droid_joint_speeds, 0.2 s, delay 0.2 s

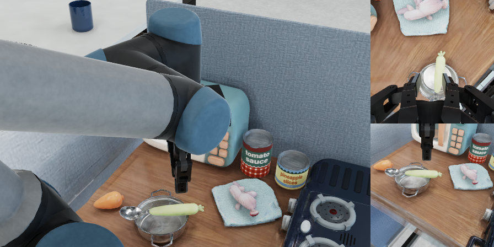R joints -203 -116 144 -119 -90 32, 299 20 108, 2 -1 -100, -82 -57 -1, 36. Camera -264 -266 647, 75 36 -56, 44 -90 0

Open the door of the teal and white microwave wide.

[0.23, 0.30, -0.27, -0.32, 0.08, -0.90, 0.58]
